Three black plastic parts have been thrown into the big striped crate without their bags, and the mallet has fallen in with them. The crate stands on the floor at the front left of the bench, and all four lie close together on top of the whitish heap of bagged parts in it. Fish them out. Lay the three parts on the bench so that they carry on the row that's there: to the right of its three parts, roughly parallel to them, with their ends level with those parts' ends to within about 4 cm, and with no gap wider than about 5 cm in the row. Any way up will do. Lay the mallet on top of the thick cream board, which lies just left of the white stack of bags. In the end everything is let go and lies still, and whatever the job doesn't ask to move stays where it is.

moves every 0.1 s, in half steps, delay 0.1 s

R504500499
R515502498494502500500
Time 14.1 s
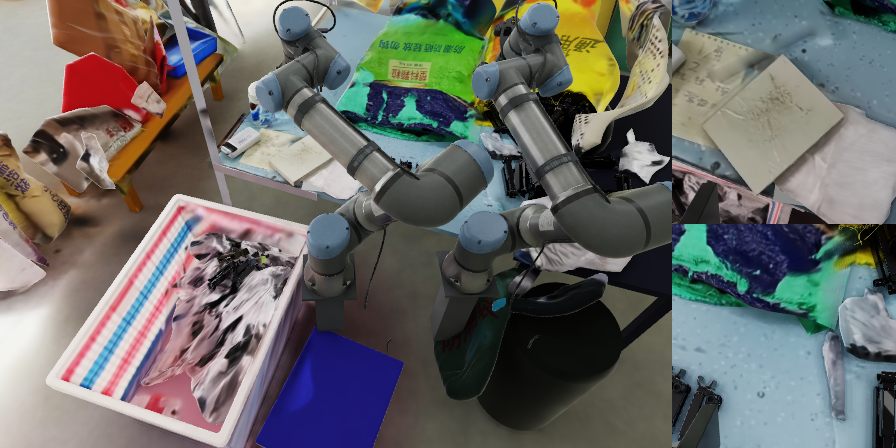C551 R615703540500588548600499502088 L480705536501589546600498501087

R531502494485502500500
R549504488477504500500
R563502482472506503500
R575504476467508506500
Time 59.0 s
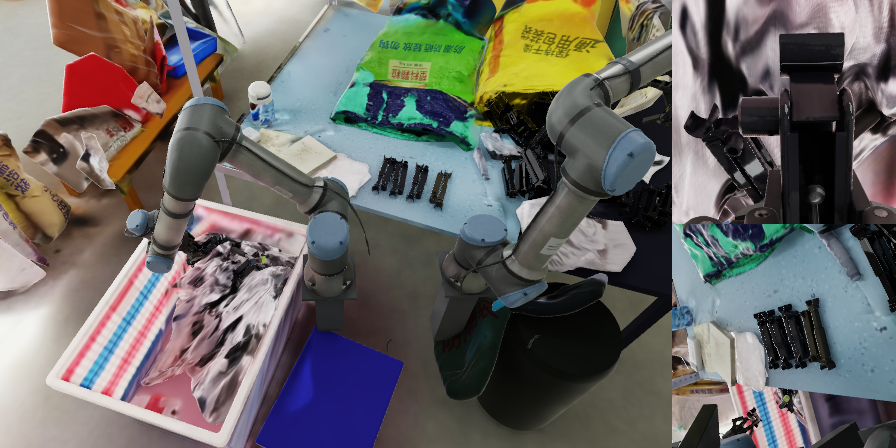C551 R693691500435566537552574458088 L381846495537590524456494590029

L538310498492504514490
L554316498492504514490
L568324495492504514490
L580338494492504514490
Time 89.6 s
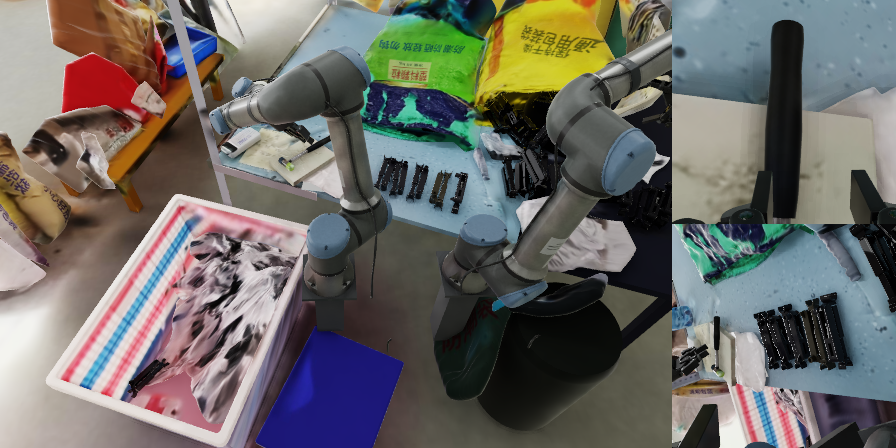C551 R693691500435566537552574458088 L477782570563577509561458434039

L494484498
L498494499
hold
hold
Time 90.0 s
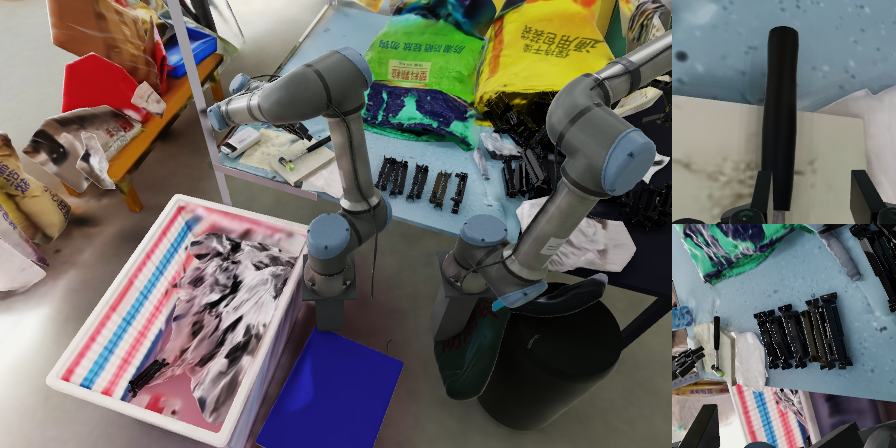C551 R693691500435566537552574458088 L477780570563577509562458433039

hold
L490498491501502504500
L462490463504502516500
L424480422508504533500
L388470377508504550500
L365464340503504565500
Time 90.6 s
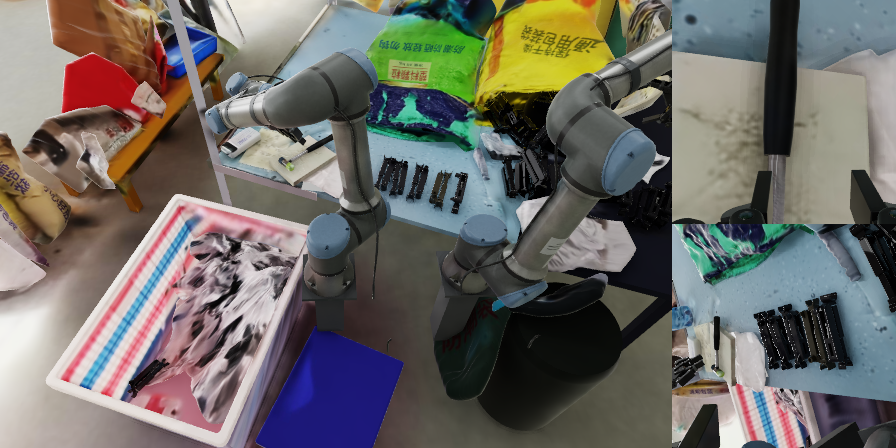C551 R693691500435566537552574458088 L465777558549586511566471431039

L354458310499502574500
L358454288491498580500
L371452275483494578500
L395452273476490574500
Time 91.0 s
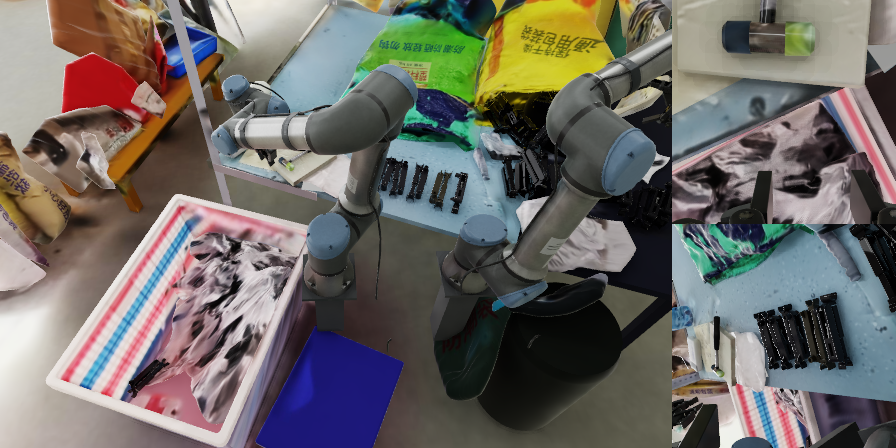C551 R693691500435566537552574458088 L443770527510599508572499431039

L421454284472486567500
L448458312472484557500
L471468354477486541500
L487478408483490524500
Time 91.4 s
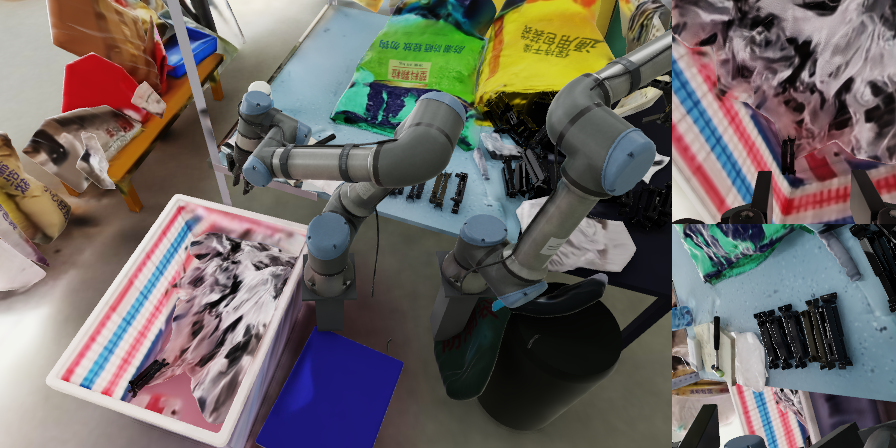C551 R693691500435566537552574458088 L429762490470595491574518436039

L496492460491496510500
L498498491
hold
hold
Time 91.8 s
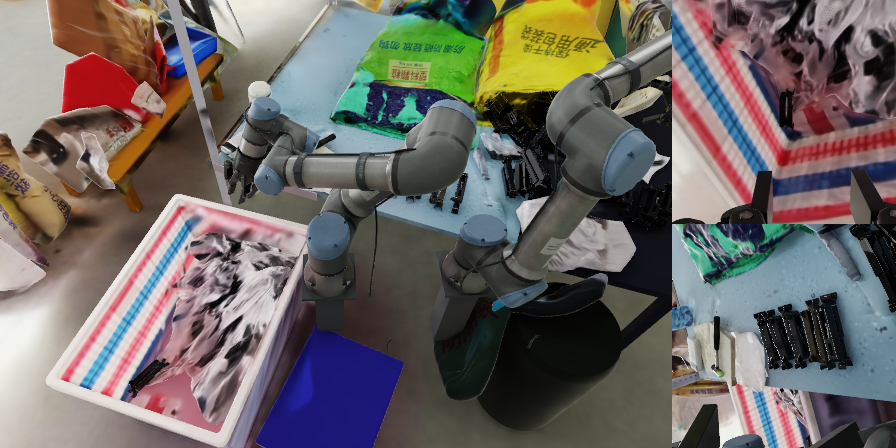C551 R693691500435566537552574458088 L428760482463592485575520437039

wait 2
L498502501
L485502502501500498500
L466504503501500496500
L444504502502502492500
L425510501502502492500
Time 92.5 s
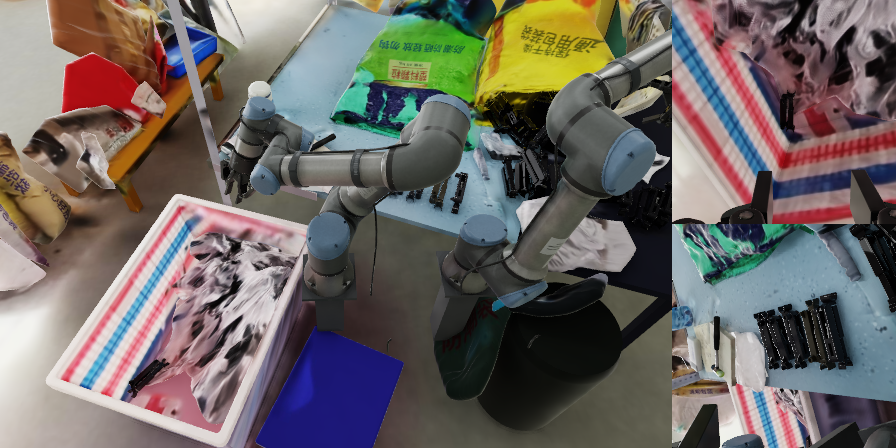C551 R693691500435566537552574458088 L424761482464592485575519437039

L405516500503502490500
L388528495503502488500
L371538486506502487500
L357554477506504487500
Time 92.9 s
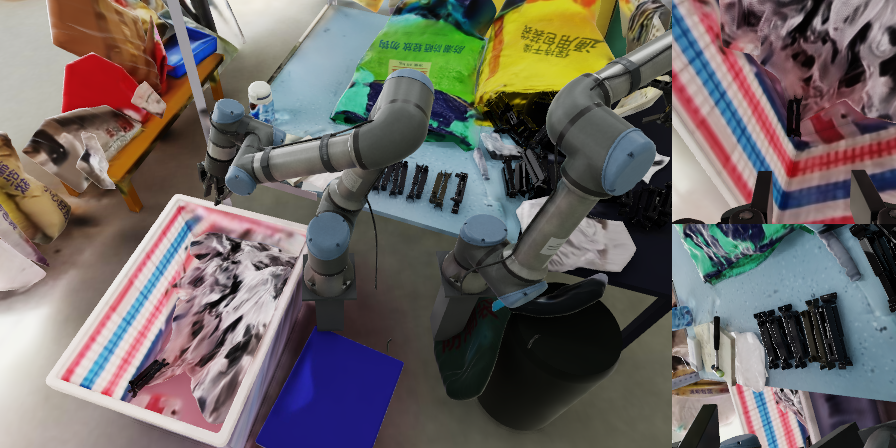C551 R693691500435566537552574458088 L404765482471595488575515436039

L346568463507504487500
L340588449509504488500
L337606434511502489500
L339624420511504489500
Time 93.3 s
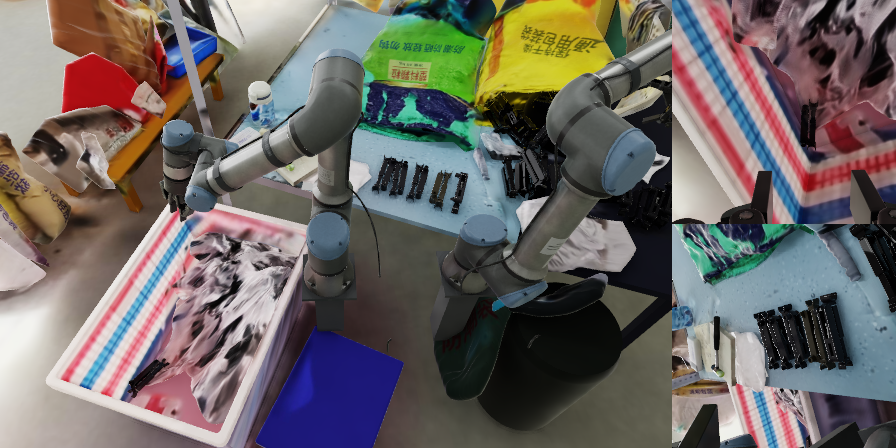C551 R693691500435566537552574458088 L375779473478597494575513435039

L345642405513504489500
L358660390515504491500
L375676380514502493500
L393688372514502495500
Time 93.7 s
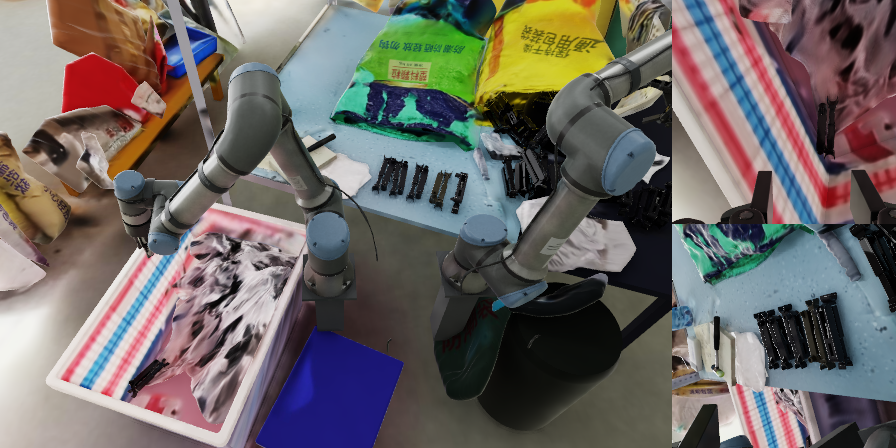C551 R693691500435566537552574458088 L349807455483599503574514434039

L414696372516502496500
L436700373515502498500
L458698377515502500500
L479694385514502502500
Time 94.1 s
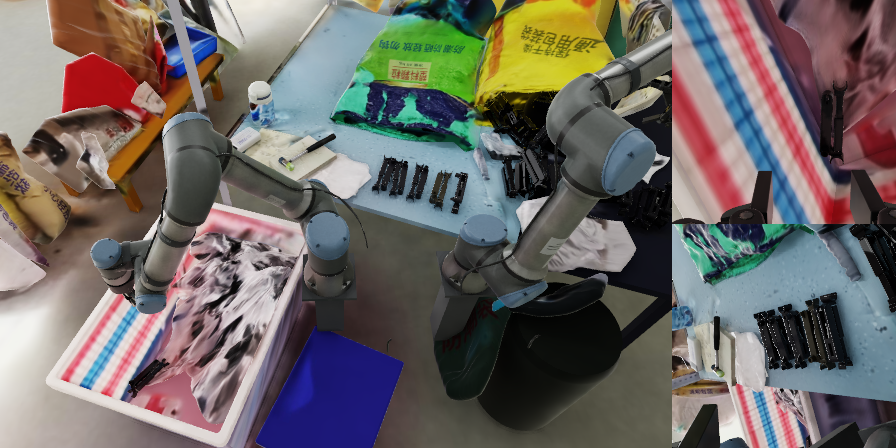C551 R693691500435566537552574458088 L335842432485598512573519435039

L494682397514502504500
L507670411512502503500
L516650426510500503500
L520630439510500503500
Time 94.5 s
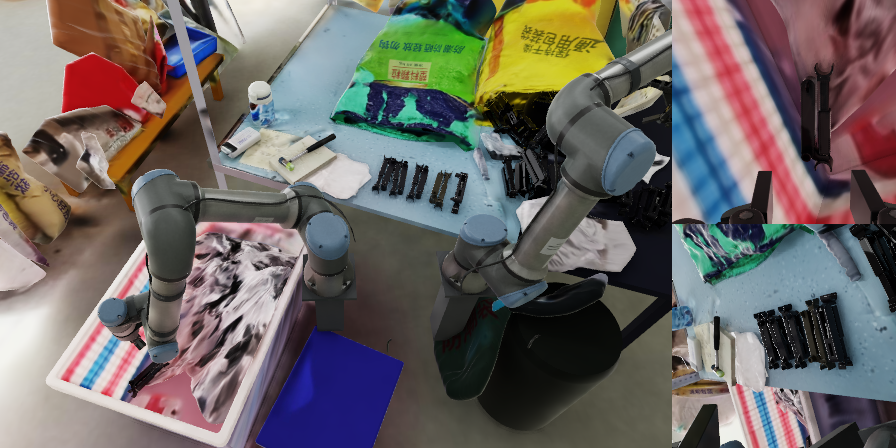C551 R693691500435566537552574458088 L335870417483597519572525435039

L521604454508500502500
L517578467
L513548481502500501500
L506522491
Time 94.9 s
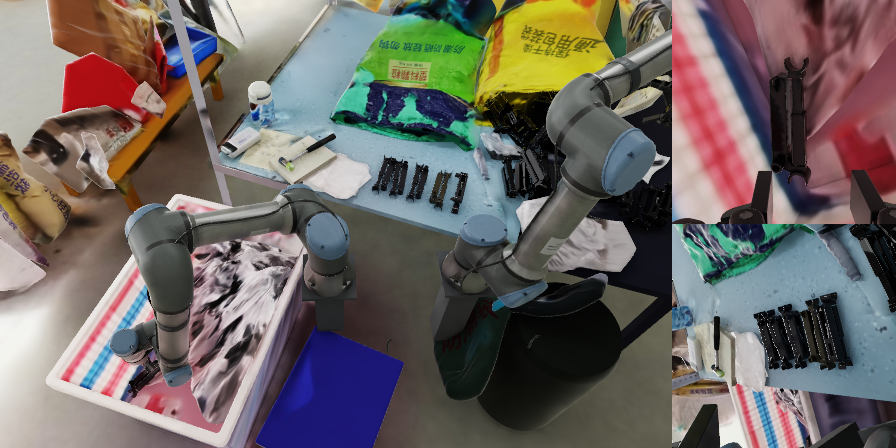C551 R693691500435566537552574458088 L338888408482596523572529436039

L502506499
hold
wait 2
L492522506496498501500
L473578522484496504500
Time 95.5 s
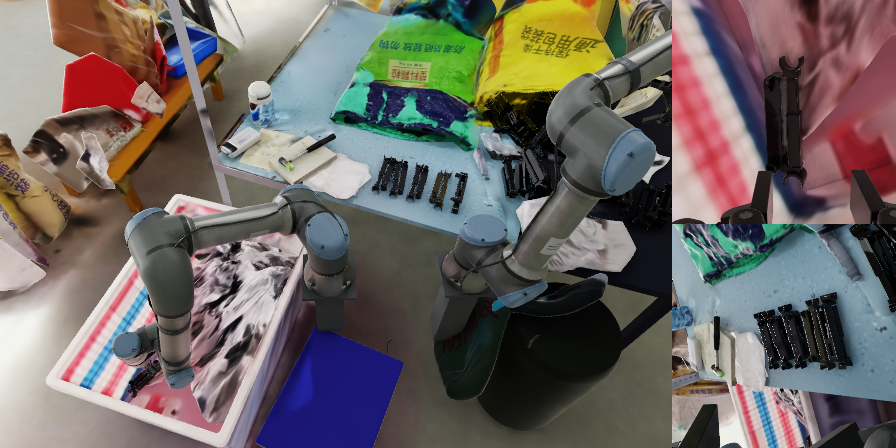C551 R693691500435566537552574458088 L338890408482596523572529437039

L453646545471494509500
L449692573462490517500
L465700592463486521500
L490670591469486523500
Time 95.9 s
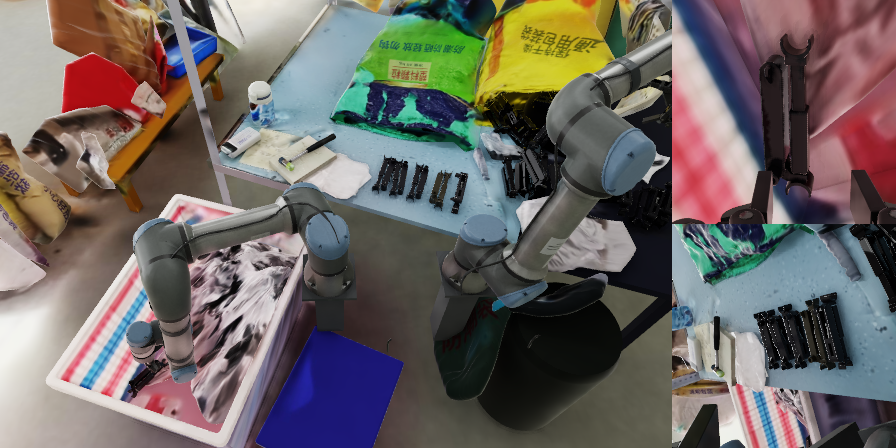C551 R693691500435566537552574458088 L330919419472596502573523436039

L501612565479490517500
L506550531489496510500
L502514509
hold
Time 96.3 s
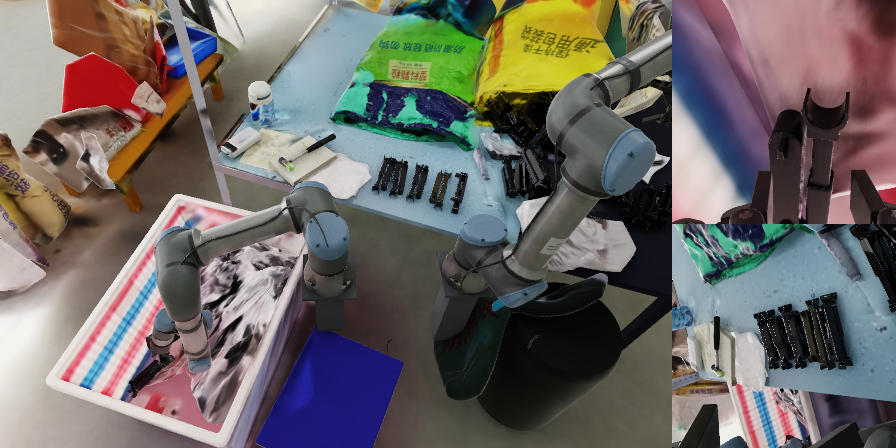C551 R693691500435566537552574458088 L330933428465593492574522437039

hold
hold
hold
L495510497500500500518
L489520495501500498518
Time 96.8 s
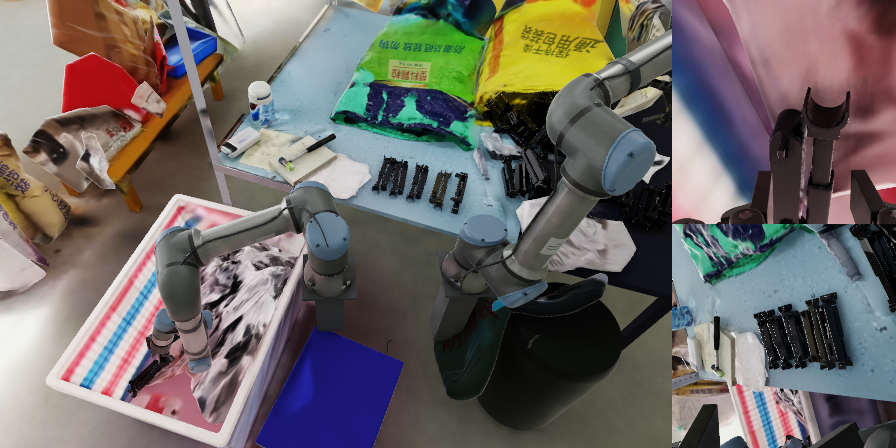C551 R693691500435566537552574458088 L330933428465593492574522437039

L485530494501500498518
L485530494501500498505
L487528494
L488528497
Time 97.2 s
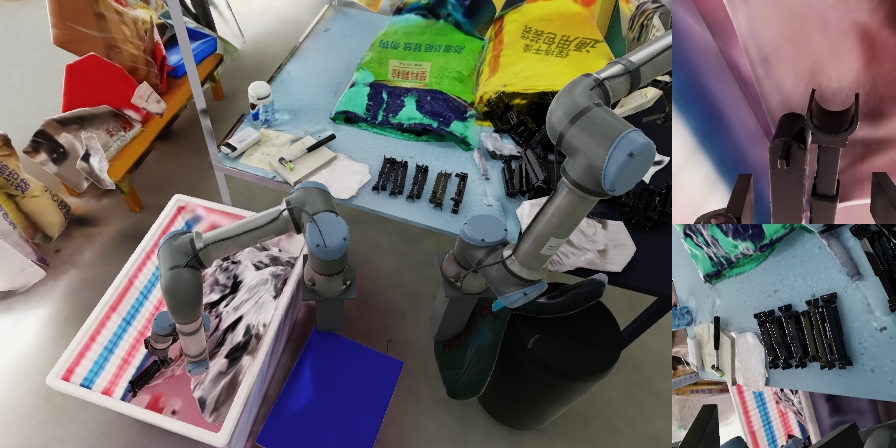C551 R693691500435566537552574458088 L327939427466594492574522437057

L488530497
L488532497
L488532497
L492526498
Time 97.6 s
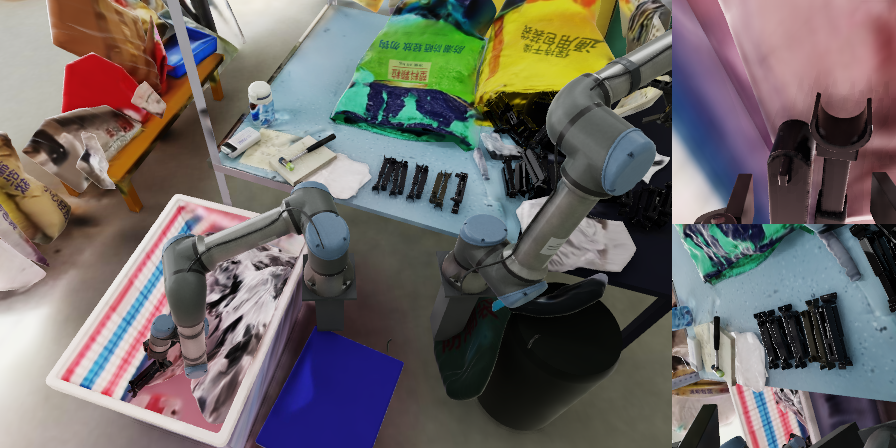C551 R693691500435566537552574458088 L325944426466594492574522437057

L494518498
L496514499
L498508499498500499460
L500504500498500499460
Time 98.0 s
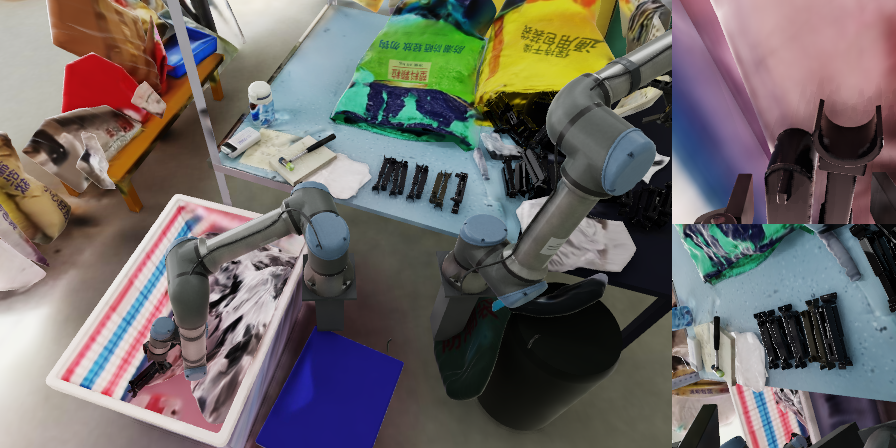C551 R693691500435566537552574458088 L324947426466594492574522437057

L500500500500500500460
L501500498500500500460
L500500500500500500460
L501500498500500500460
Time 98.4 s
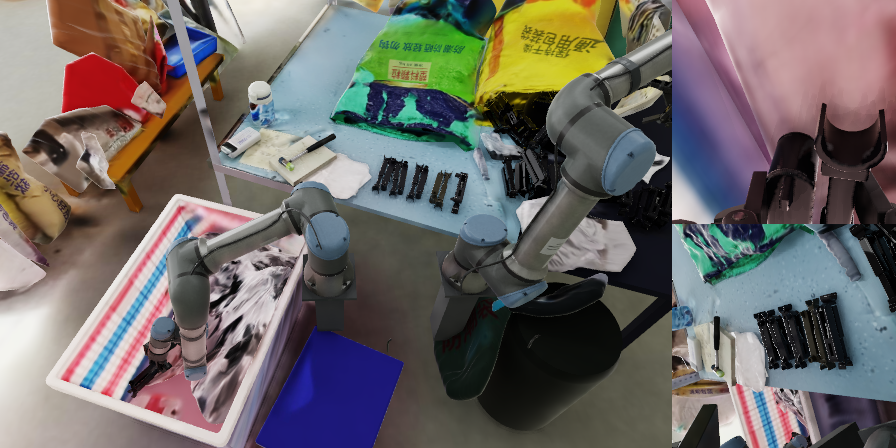C551 R693691500435566537552574458088 L324947426466594491574521436044

hold
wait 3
L504488499
L511478499
L515468498
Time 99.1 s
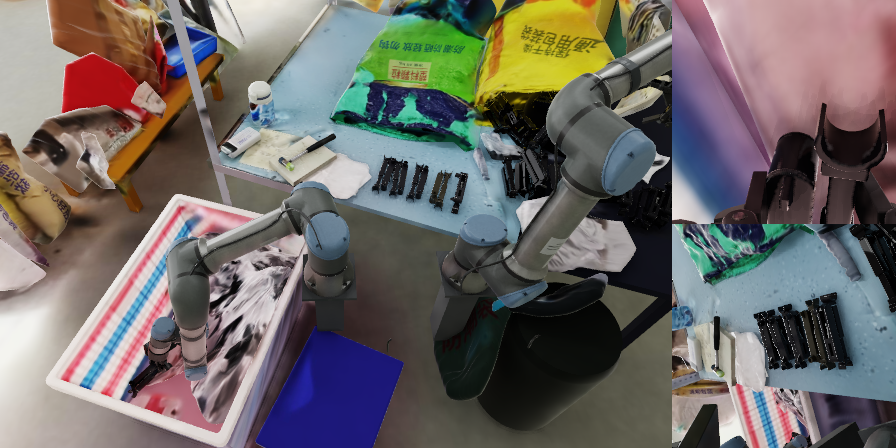C551 R693691500435566537552574458088 L326946426466594492574521436044

L512466495
L512466495
L510466494
L512466495
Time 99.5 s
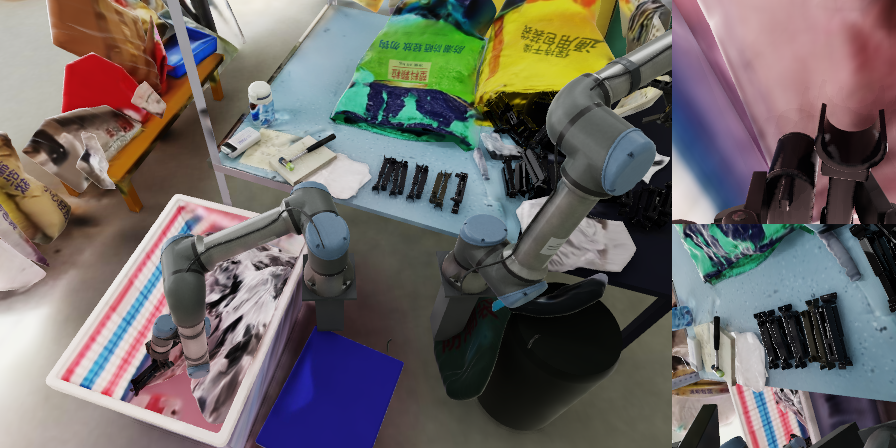C551 R693691500435566537552574458088 L329941425466594492574521436044

L507472496
L503484497
L496492499
L496496499
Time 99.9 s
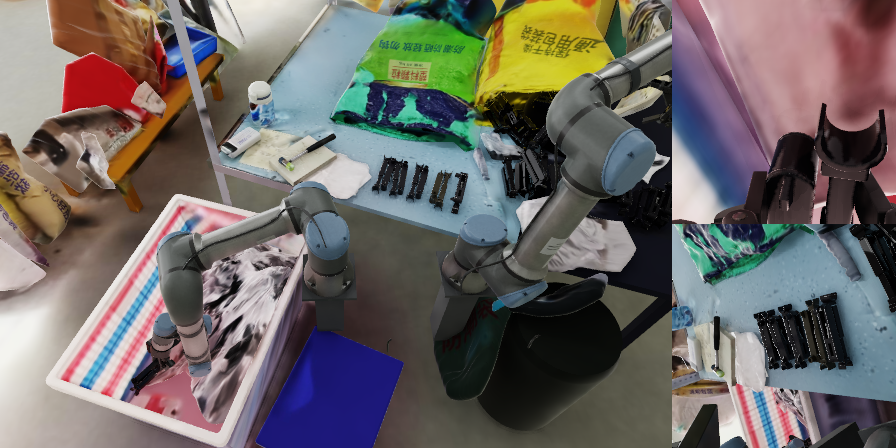C551 R693691500435566537552574458088 L330938425466594492574521436044

L496496499
L498496499
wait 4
L502492501
L512474503501500498490
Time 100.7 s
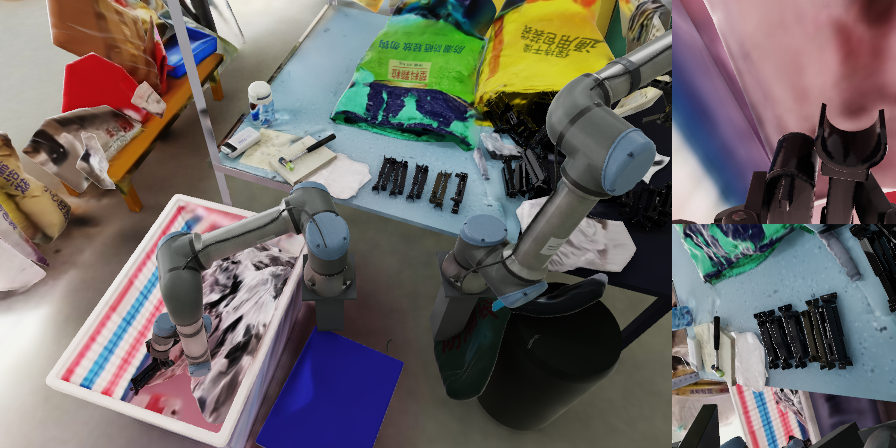C551 R693691500435566537552574458088 L330937425466594492574521436044

L525444507502498494490
L542414513505496489490
L559388518506494487490
L579370523506494485490
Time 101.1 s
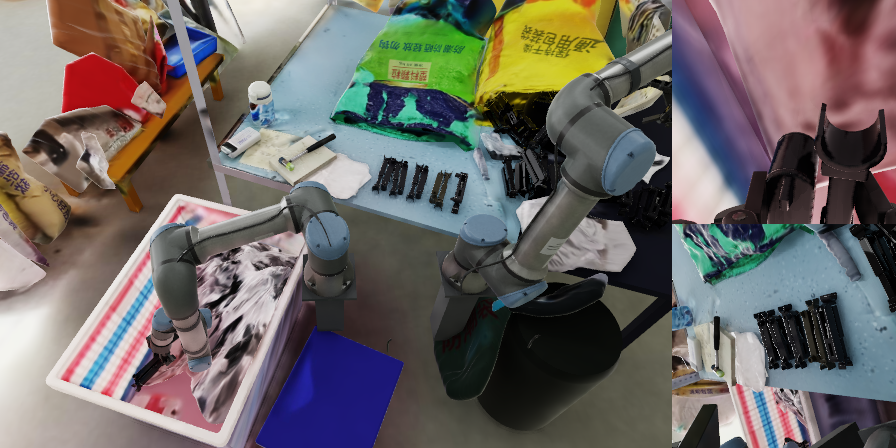C551 R693691500435566537552574458088 L335926427470595493576519438044

L596358528504494485490
L610354531505494483490
L617358535505492483490
L619370536506494485490
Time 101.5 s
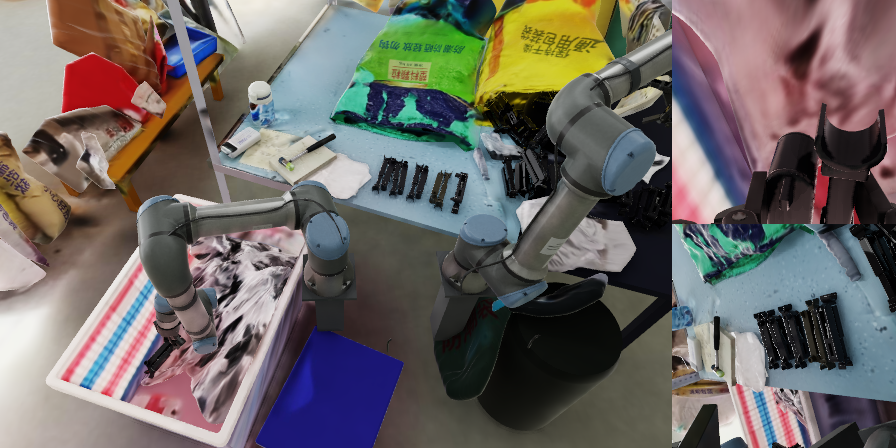C551 R693691500435566537552574458088 L353901432480598495580513441044

L609388533503494488490
L590414526503496490490
L557446517502496494490
L527476507
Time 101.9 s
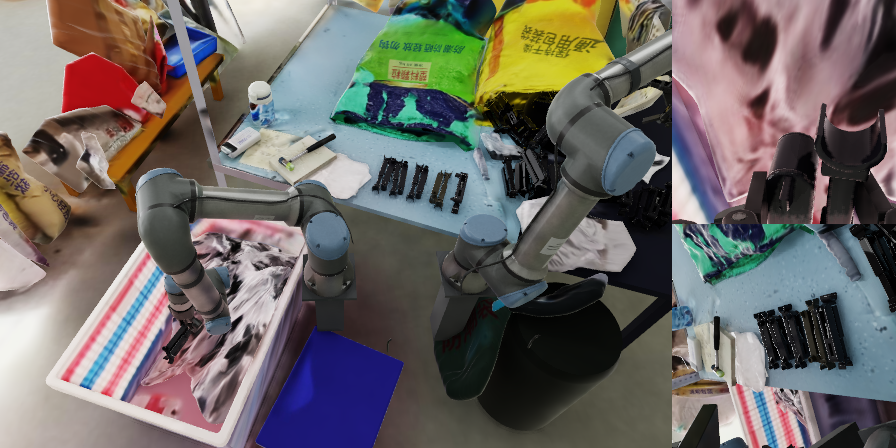C551 R693691500435566537552574458088 L372881438488599497583508445044

L506496502
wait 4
L499496502
L495480505
L486454513498498499490
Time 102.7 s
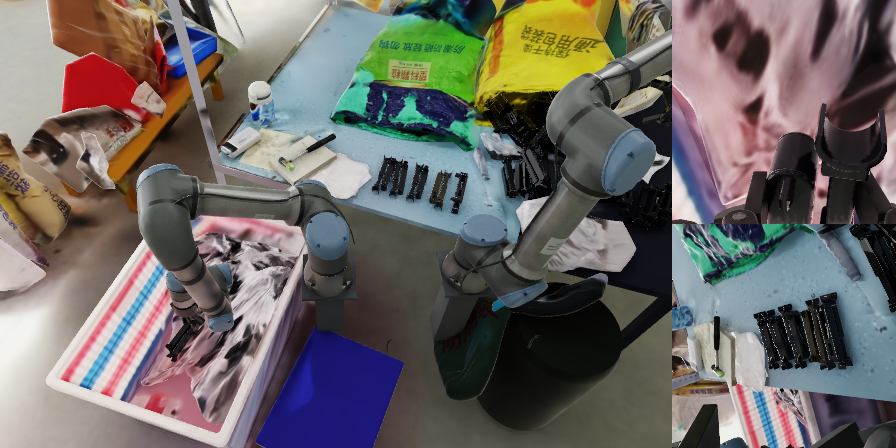C551 R693691500435566537552574458088 L373880438488599497583508445044

L478426519498494499490
L476402529496492499490
L478380536496492499490
L484360545496492499490
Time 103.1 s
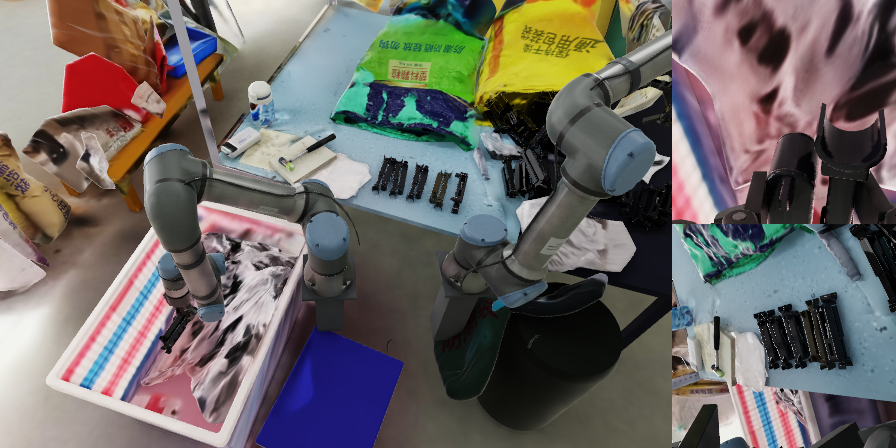C551 R693691500435566537552574458088 L369864443489599495585507448044

L492344552496490499490
L505334559496488501490
L519326567496486501490
L539322570495486503490
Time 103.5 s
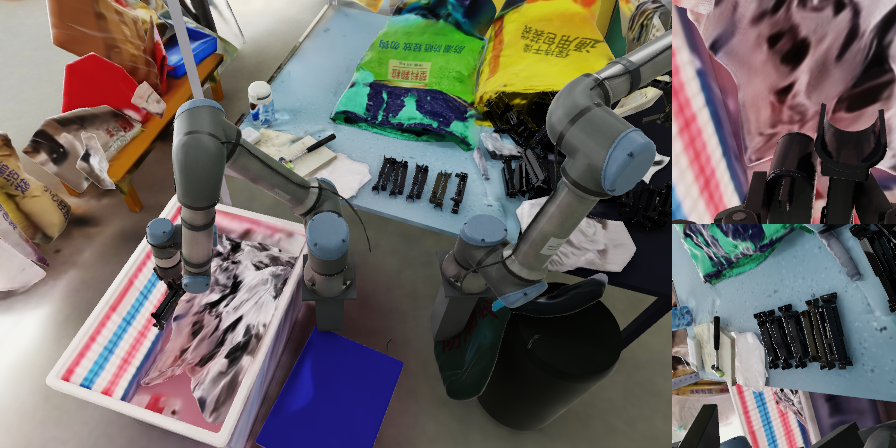C551 R693691500435566537552574458088 L369835453490599492589506454044

L558322571496486501490
L575326568495486503490
L591336563495486503490
L604348559495488505490
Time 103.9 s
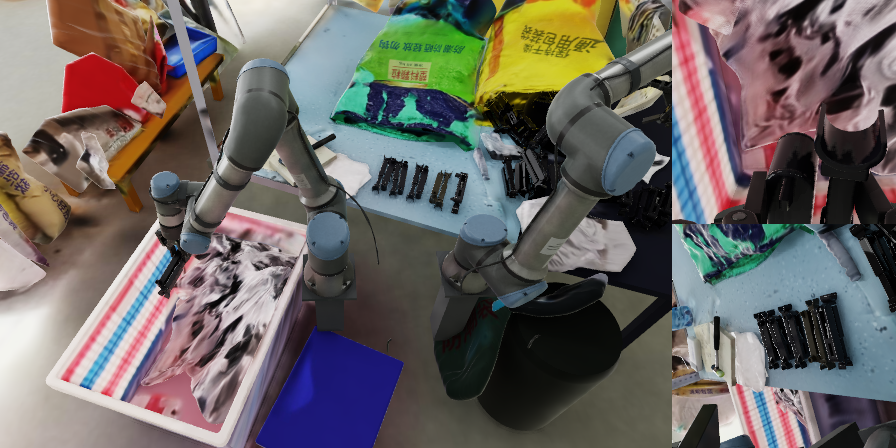C551 R693691500435566537552574458088 L379807464490599489592505461044

L613364551495488505490
L617380541495488505490
L618396531497488505490
L614414524497490503490
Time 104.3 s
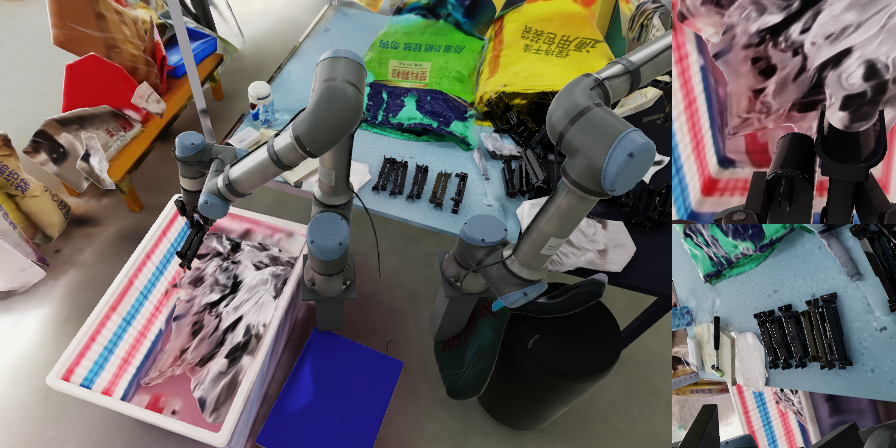C551 R693691500435566537552574458088 L402781474488598485595507469044

L605430518497490503490
L593446510497492503490
L577460506497494503490
L558472501
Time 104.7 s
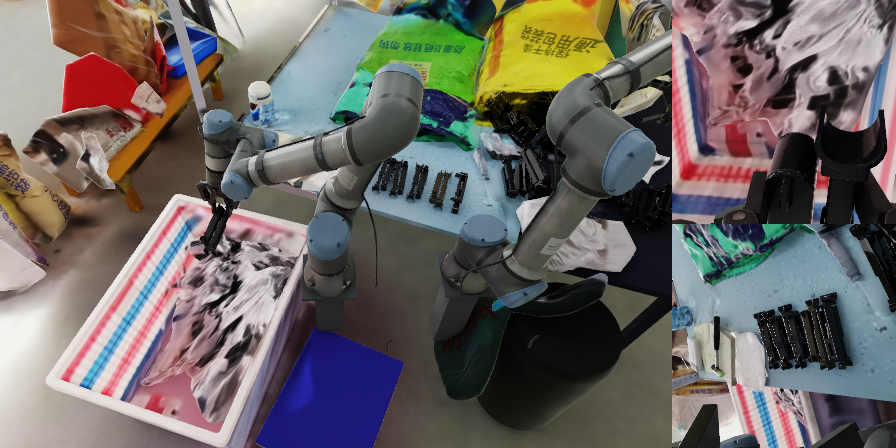C551 R693691500435566537552574458088 L419770476486598483596509474044

L537484502499498502490
L517494498
L504500499
hold
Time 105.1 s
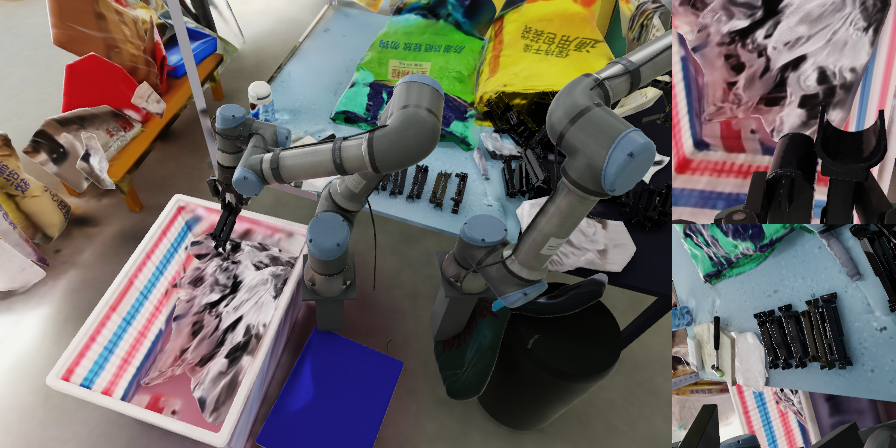C551 R693691500435566537552574458088 L424768476486597482596510475044

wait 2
L501500504
L502498517
L503494536502500499490
L504490555
L508488572503500497490
